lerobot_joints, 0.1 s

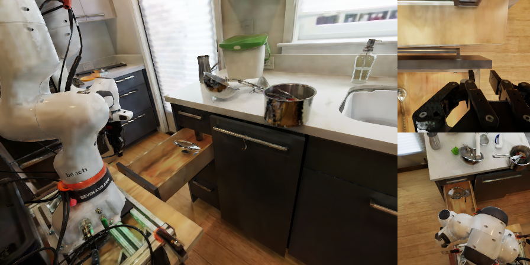R joints 43 5 9 -163 24 162 29, 194 257 -131, -17 2 -98, 1 100 1, 27. Camera -87 -569 366, 62 61 -50, 64 -76 -13
{"j1.pos": 42.8, "j2.pos": 5.5, "j3.pos": 8.8, "j4.pos": -163.4, "j5.pos": 23.6, "j6.pos": 162.5, "j7.pos": 29.0, "grip.pos": 32}

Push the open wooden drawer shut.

{"j1.pos": 42.4, "j2.pos": 8.7, "j3.pos": 10.9, "j4.pos": -163.6, "j5.pos": 27.9, "j6.pos": 163.5, "j7.pos": 26.0, "grip.pos": 32}
